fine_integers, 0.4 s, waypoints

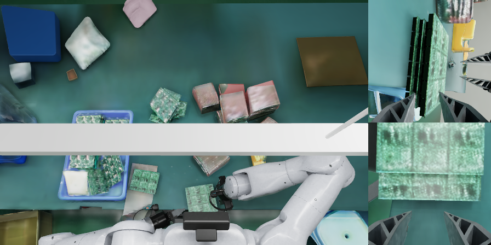R 183 -96 70, -4 22 -97, 99 16 0, 30. L 116 65 46, 39 -84 -38, 16 -34 93, 23. Camera 52 45 1311, 36 1 -93, 1 -100 -1
18325,-9629,6965,-19159,-22584,-2157,3044,11610,6480,4608,19212,4333,2871,2329

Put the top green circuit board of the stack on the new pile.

18327,-9615,6967,-19164,-22572,-2168,3005,12406,5186,3349,19208,4307,2914,2382
